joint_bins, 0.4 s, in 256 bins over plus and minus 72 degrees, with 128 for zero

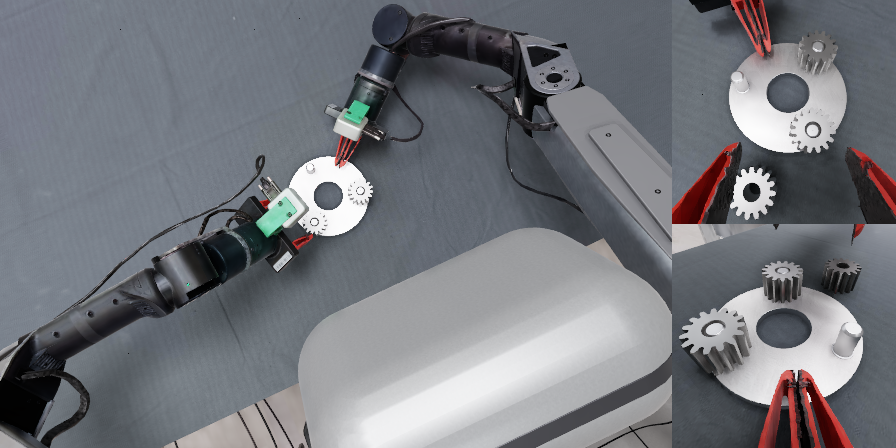R joints 11 167 -136 49 -81 -115, 397 -62 16, -55 72 -42, 79 61 2, 0. L joints -9 138 -53 41 47 -13, 332 56 73, 14 -63 -76, -98 -22 1, 67. Camera 201 46 900, 12 -6 -99, -44 -90 0

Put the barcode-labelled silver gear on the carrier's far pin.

128 128 128 128 128 128 0 127 122 120 105 121 160 175
